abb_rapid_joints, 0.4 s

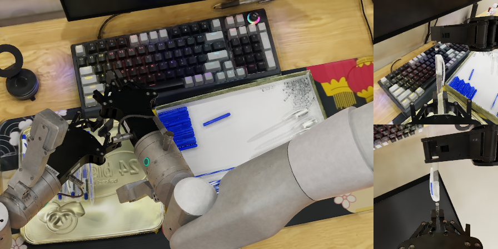R joints 104 11 -127 -112 -58 52 57, 492 79 226, 90 33 -27, -23 91 36, 4. L joints -62 67 99 -112 -71 -8 6, 457 110 132, 68 -65 -34, -67 -74 6, 8. Camera 108 18 1075, 33 -4 -94, -13 -99 0
T_ROB_R: MoveAbsJ [103.6,10.9,-127.2,-112.4,-57.8,51.8,57.5], vmax, fine, tool0;
T_ROB_R: g_MoveTo 4.2;
T_ROB_L: MoveAbsJ [-62.1,67.2,98.9,-112.4,-71.0,-8.1,6.1], vmax, fine, tool0;
T_ROB_L: g_MoveTo 8.2;

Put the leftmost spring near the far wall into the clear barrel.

T_ROB_R: MoveAbsJ [102.5,11.2,-126.6,-112.3,-59.4,51.3,58.6], vmax, fine, tool0;
T_ROB_R: g_MoveTo 1.4;
T_ROB_L: g_MoveTo 0.0;
